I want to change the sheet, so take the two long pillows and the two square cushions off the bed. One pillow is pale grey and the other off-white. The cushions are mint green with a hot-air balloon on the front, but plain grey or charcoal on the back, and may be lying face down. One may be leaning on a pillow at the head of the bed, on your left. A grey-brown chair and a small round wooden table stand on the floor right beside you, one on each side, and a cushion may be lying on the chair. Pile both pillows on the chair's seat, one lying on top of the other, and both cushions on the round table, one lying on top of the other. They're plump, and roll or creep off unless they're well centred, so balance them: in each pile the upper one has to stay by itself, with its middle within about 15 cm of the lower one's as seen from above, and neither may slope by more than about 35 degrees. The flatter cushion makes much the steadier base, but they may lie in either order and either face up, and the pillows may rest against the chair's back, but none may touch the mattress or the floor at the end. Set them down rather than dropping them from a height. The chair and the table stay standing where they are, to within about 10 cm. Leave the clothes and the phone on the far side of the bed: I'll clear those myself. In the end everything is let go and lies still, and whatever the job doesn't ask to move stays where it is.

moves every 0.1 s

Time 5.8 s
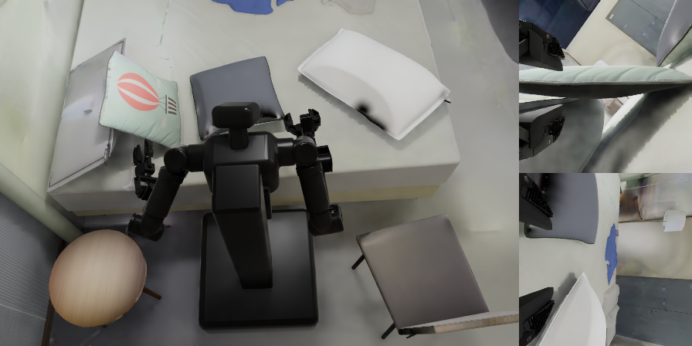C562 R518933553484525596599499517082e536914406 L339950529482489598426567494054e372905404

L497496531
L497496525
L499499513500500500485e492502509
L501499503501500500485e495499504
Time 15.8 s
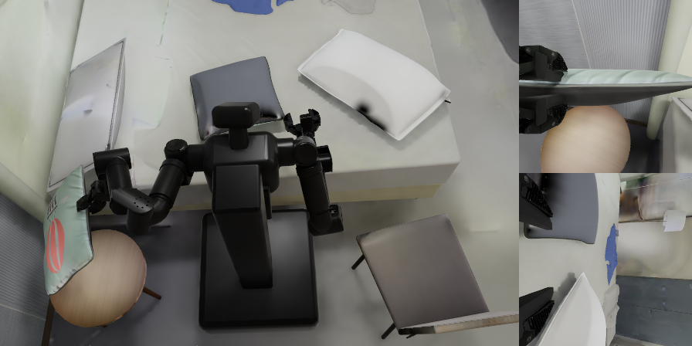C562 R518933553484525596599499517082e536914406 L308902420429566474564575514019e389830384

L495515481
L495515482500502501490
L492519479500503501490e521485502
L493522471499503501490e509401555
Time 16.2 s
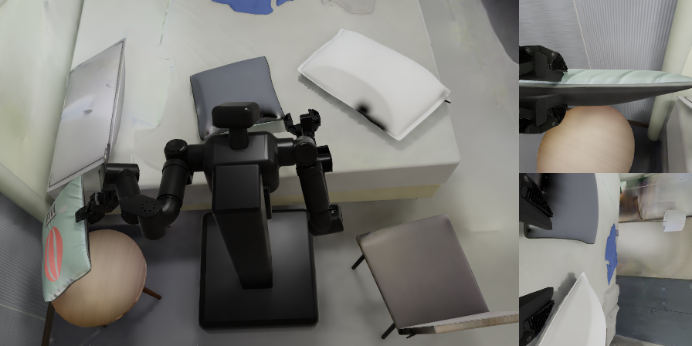C562 R518933553484525596599499517082e536914406 L305910414428565478564576514019e397830383

L496516476
L496514465497501501490e495440540
L495518457495501500490
L495525468498503499490
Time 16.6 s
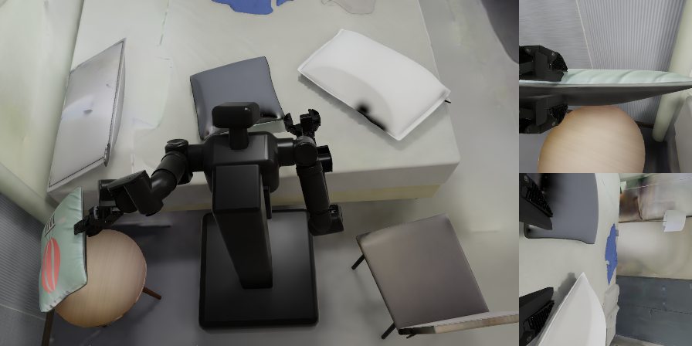C562 R518933553484525596599499517082e536914406 L302917403426564479564576511019e396811394

L497519483
L496520484500502500490e483498505
L493525483500504500490e476499506
L494528475498504500490
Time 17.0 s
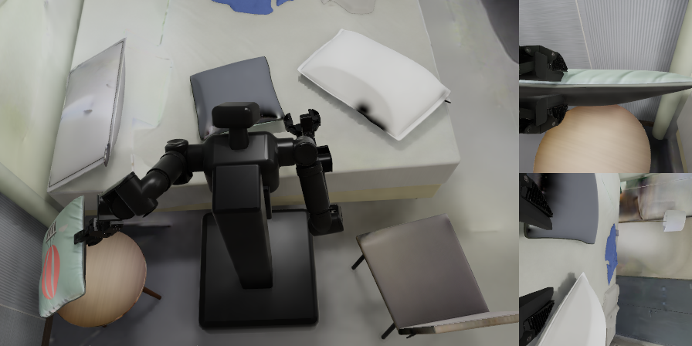C562 R518933553484525596599499517082e536914406 L300927396425564482564576509019e390814393

L498520480
L498523490500503500490e480508501
L496530493500504500490e473513501
L498536489499503499490
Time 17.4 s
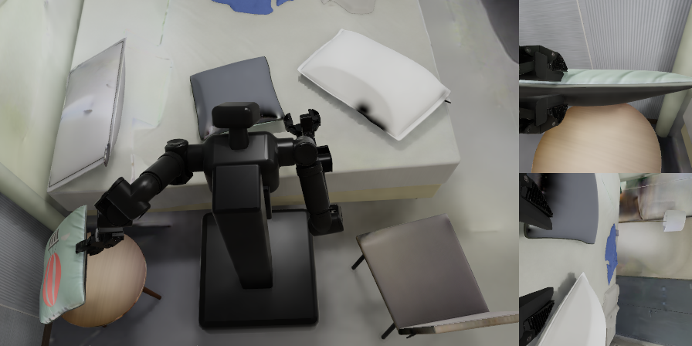C562 R518933553484525596599499517082e536914406 L298937391425564484564577507019e383819392

L500524491
L507522500500501502490
L516528503500501504490e487523493
L521534505500501504490e487529492
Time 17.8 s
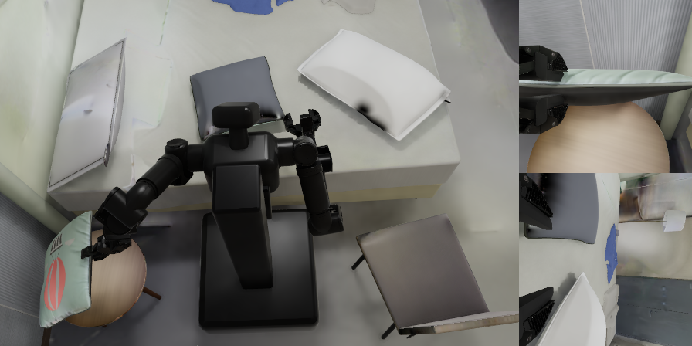C562 R518933553484525596599499517082e536914406 L301946389421559484559580506019e378829388

L522536505499501504490
L523538504499501504490
L523538505500501503490
L523538507501501503490
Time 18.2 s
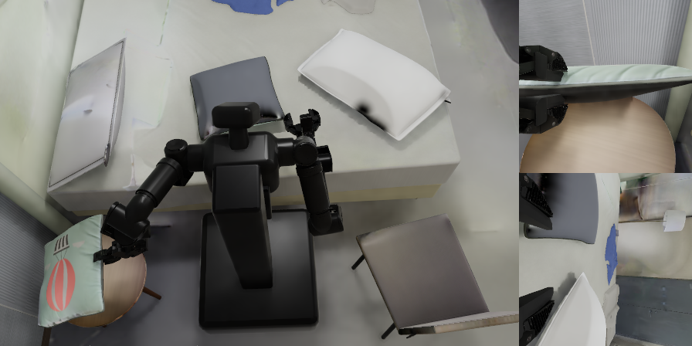C562 R518933553484525596599499517082e536914406 L308958389416551483551586504019e377844384

L523538508501501504490
L523539507500501504490
L522540507500501504490
L522540507500501504490
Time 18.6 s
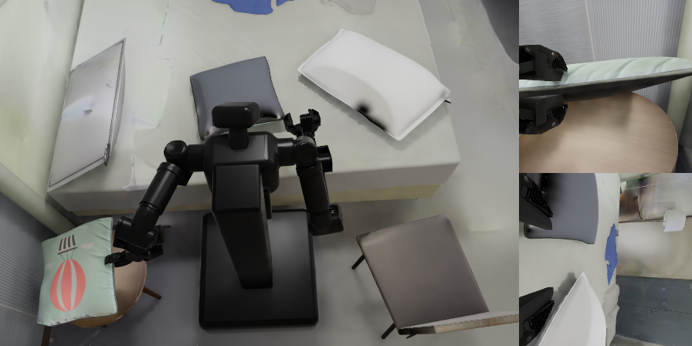C562 R518933553484525596599499517082e536914406 L314971390411542482542591503020e380862382

L522540508501501504490
L521540508501501504490
L520541507500501504490e511547507
L520539507500501504490
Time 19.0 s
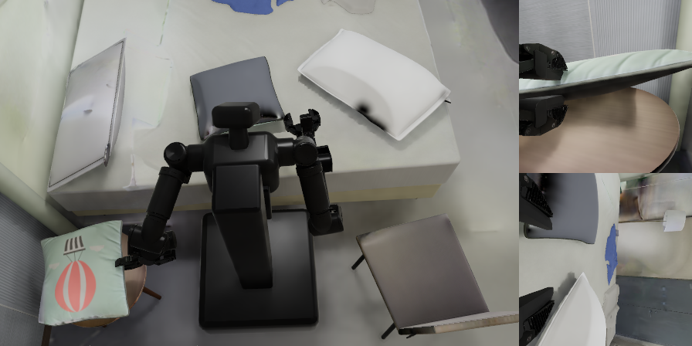C562 R518933553484525596599499517082e536914406 L320984391407533482533594502023e384879383

L514526507
L512523506501501501490
L511523504500501503490
L512524505500501503490
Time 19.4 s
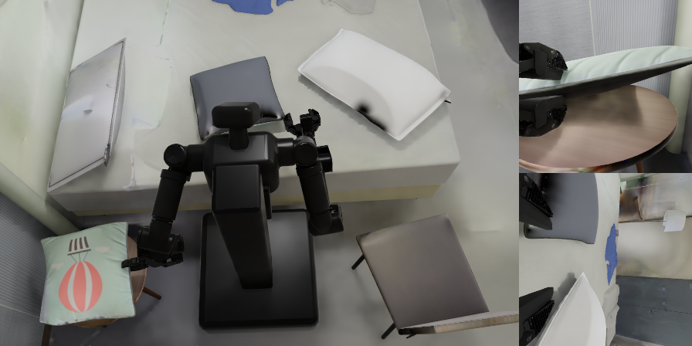C562 R518933553484525596599499517082e536914406 L324992392405526482526596502024e388890386

L511521504500501502490
L509515503
L509513503500501499490
L508513503
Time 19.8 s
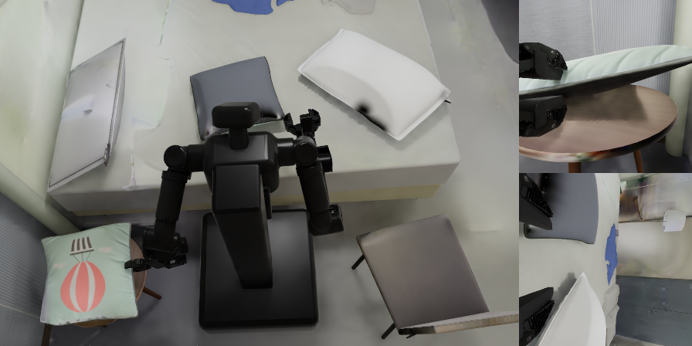C562 R518933553484525596599499517082e536914406 L325996392404523482523597502024e391897389

L508514503500501499490
L508513503500501500490
L508513504
L508513504500501499490
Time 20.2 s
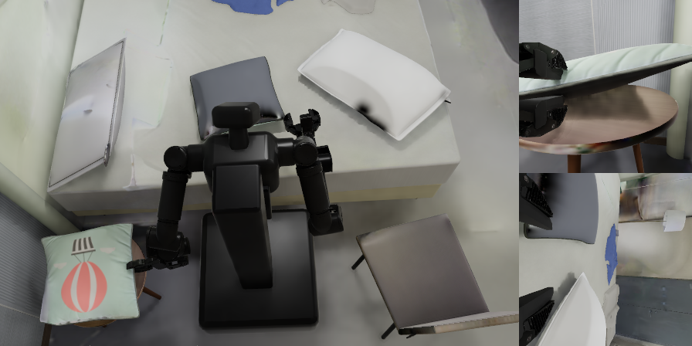C562 R518933553484525596599499517082e536914406 L326998392404519482519598501024e392901391

L508513503
L508512504
L507510503501501497490
L507510503501501497490
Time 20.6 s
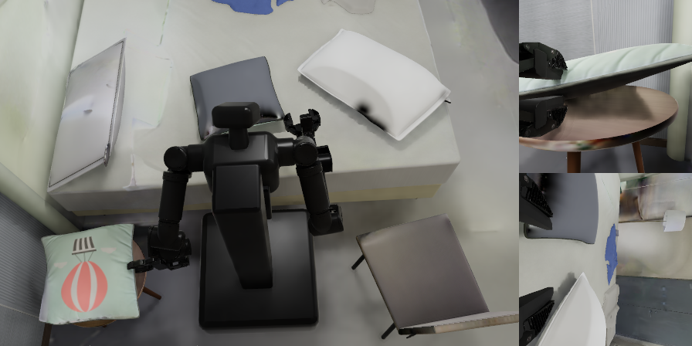C562 R518933553484525596599499517082e536914406 L326999392403517482517598500024e393902392

L507509503501501496490
L507509504501501496490
L506509503501501496490
L506509503501501496490
L506509503501501496490
L506509503501501496522
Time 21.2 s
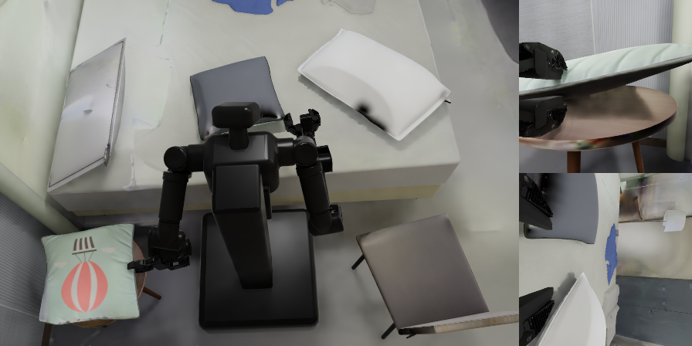C562 R518933553484525596599499517082e536914406 L326999392403517482518598501025e393903392

L506509503501501496522
L506508503501500497519
L502503503501500499508
L502503503
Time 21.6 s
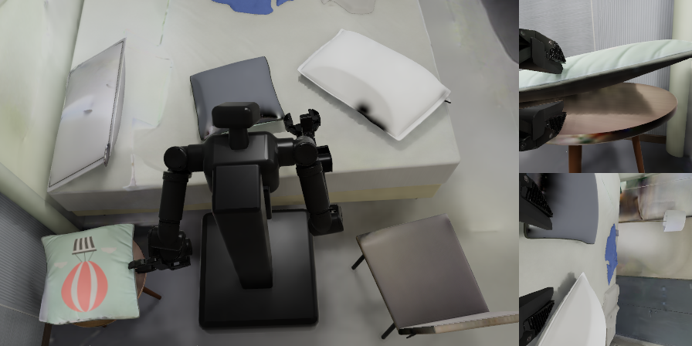C562 R518933553484525596599499517082e536914406 L327999392403519482519598501043e394903392

L502504503
L502504503
L502504503
L513501505
L524498507
L533494507
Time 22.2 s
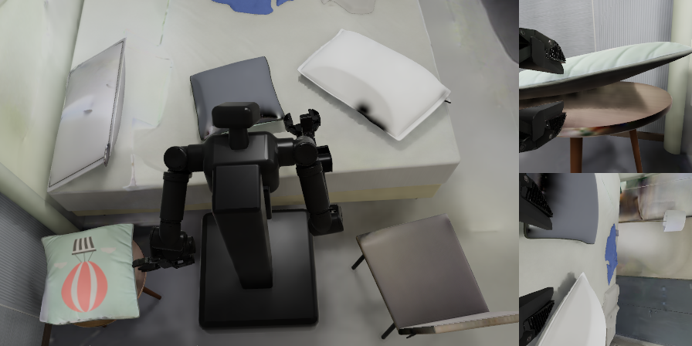C562 R518933553484525596599499517082e536914406 L333999394404520482520598502045e396902391

L535491506
L525494504
L522492511502507496500
L523487520504512495500
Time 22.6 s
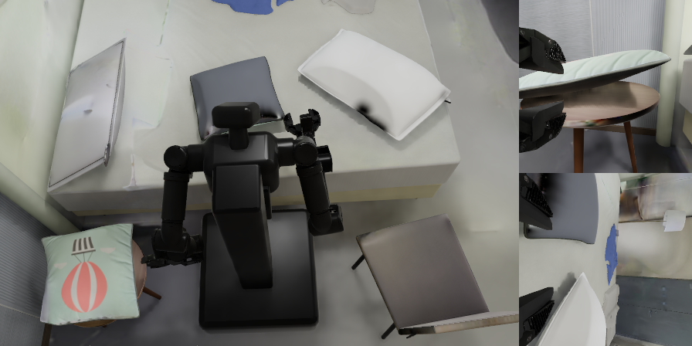C562 R518933553484525596599499517082e536914406 L344996398403523487523597503045e398898388

L520490514503510495500
L513493516503512494500
L509493523505516492500
L510493526505518490500
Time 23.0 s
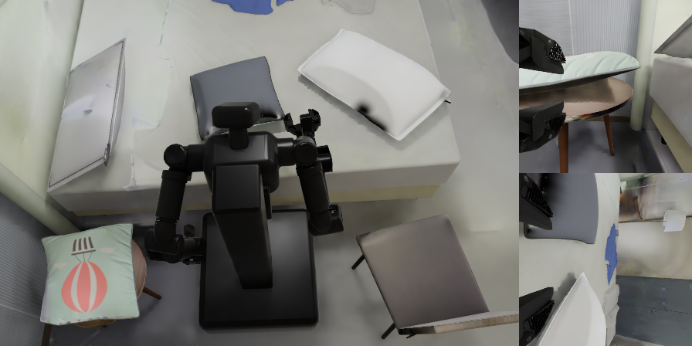C562 R518933553484525596599499517082e536914406 L349993406405532507532595504045e394890384

L509494525504519490500
L508495526504519490500e482476495
L507495525503518490500e482476496
L506494525502517490500
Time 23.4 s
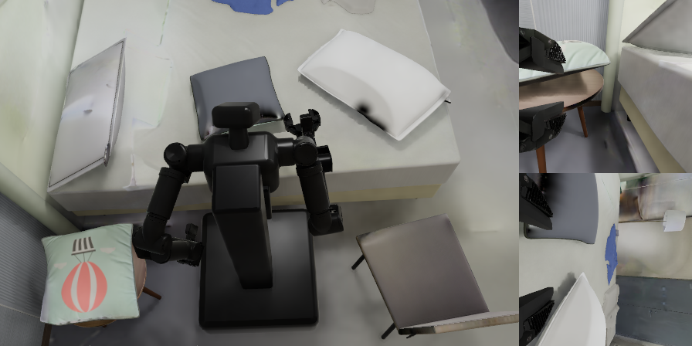C562 R518933553484525596599499517082e536914406 L352991416416543532545589499045e385880383

L505495527501518489500
L507495528501518489500
L507494527500519489500e469477509
L507495528499519489500
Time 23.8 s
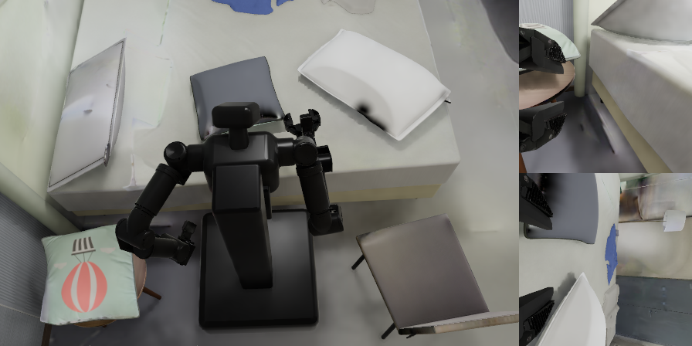C562 R518933553484525596599499517082e536914406 L354989428434555551557581486045e372872386

L505494528499518490500
L506494531498518490500
L507494531497518490500
L507494533496518490500
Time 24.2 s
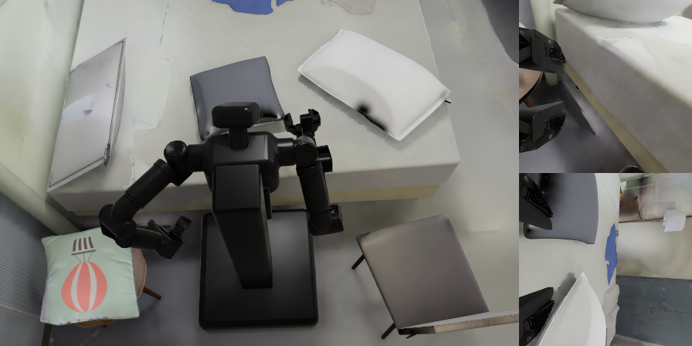C562 R518933553484525596599499517082e536914406 L356987440456565563562572469045e357864395

L507494533496518490500
L508493534495518491500
L509493534494519491500
L507495521497512494500
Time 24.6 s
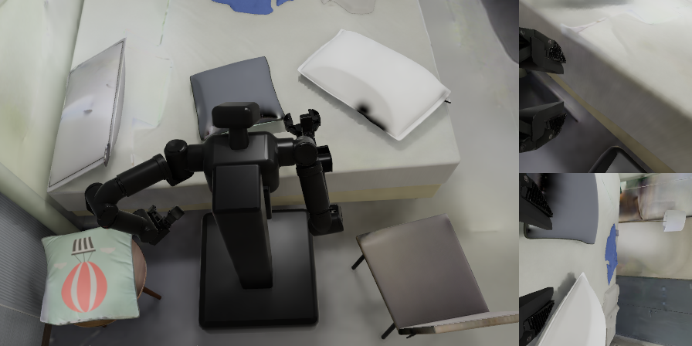C562 R518933553484525596599499517082e536914406 L358985454480572566561562450045e345856409

L507494521497510496500
L510494526494513494500
L509493527496512495500
L509493525497511496500
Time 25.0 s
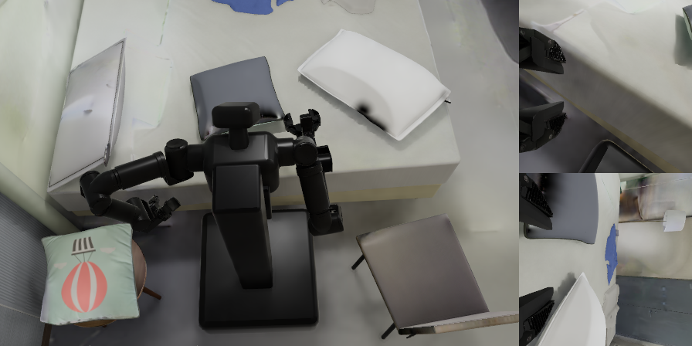C562 R518933553484525596599499517082e536914406 L361983463494577563556555438045e340851417

L512493528495512496500
L513491534496513496500
L513489533498511496500
L515489532498509496500
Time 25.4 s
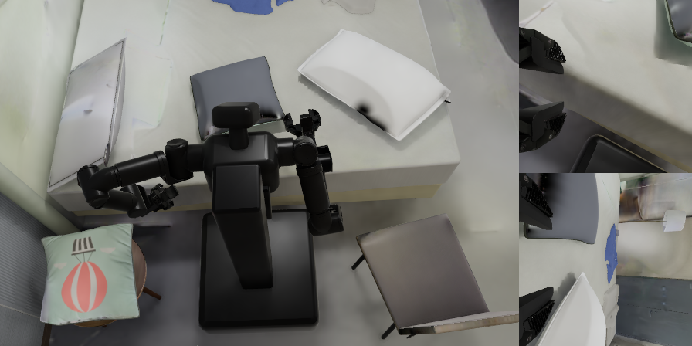C562 R518933553484525596599499517082e536914406 L366980476508581559549548427045e340847419

L517489533498509496500
L511492523499507498500
L512491522500505498505
L517491524500505497505
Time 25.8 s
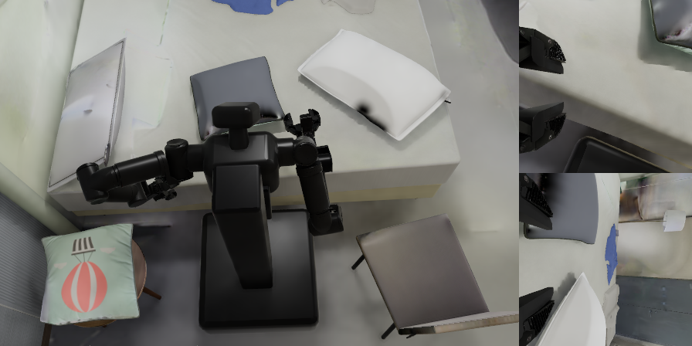C562 R518933553484525596599499517082e536914406 L371976486516581556544545422047e339846421

L521488531501506496500
L515492521501505498500
L517492521502504498500
L522491523503504497500
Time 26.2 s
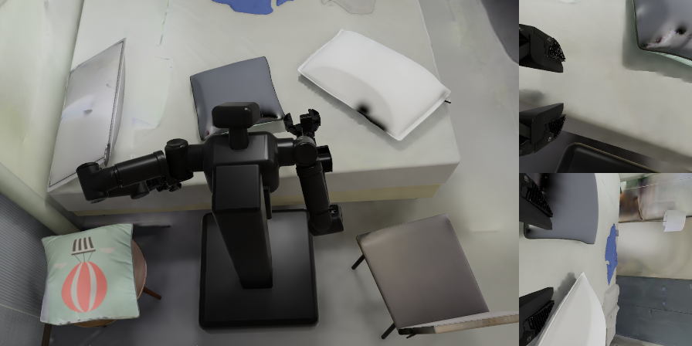C562 R518933553484525596599499517082e536914406 L377973495522579557542545421049e338848422

L526488529504504496500
L518492519502503497500
L520492518503503498500
L524491521505503497500
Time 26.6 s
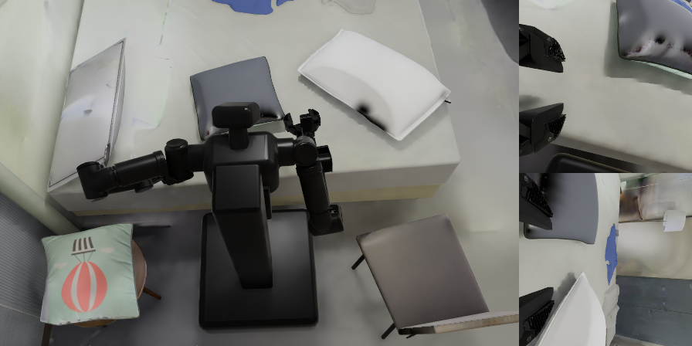C562 R518933553484525596599499517082e536914406 L385969504527575560541548422049e336852425

L530489525507504496500
L521493516504503498500
L522494515505503498500
L527493519507503498500
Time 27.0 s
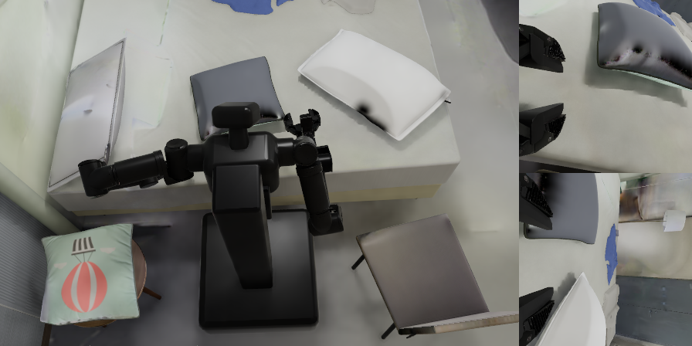C562 R518933553484525596599499517082e536914406 L393966513531569566540553425049e334856431

L532492521508504498500
L524494513506503498500
L524495512507503499500
L529495515510504500500
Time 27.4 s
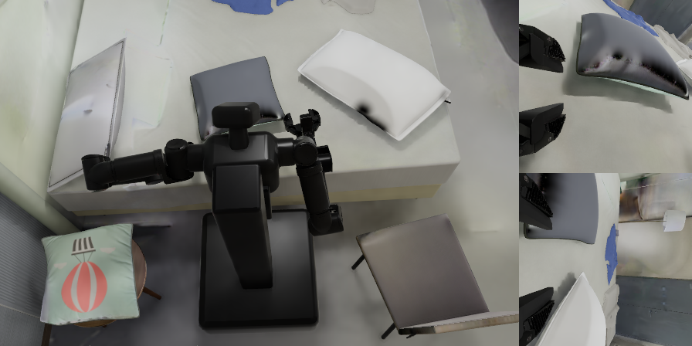C562 R518933553484525596599499517082e536914406 L403963520534560572539561431049e332862440

L536493517511506500500
L525497509507504500500
L525498509508504501500
L530498512512505502500
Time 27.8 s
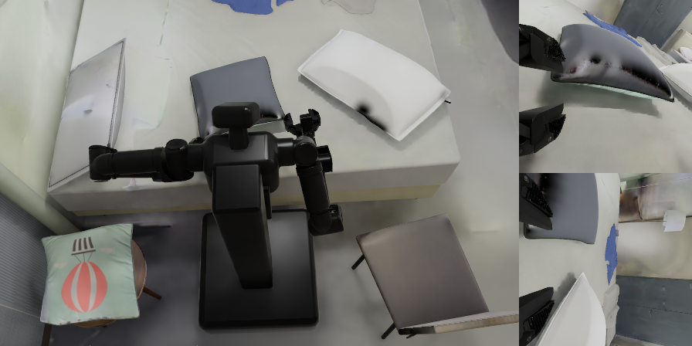C562 R518933553484525596599499517082e536914406 L413961527536549579535572439049e332869454

L531498510511506502500
L531501508511506504500
L534501510514506506500
L528501505509505503500e516521539
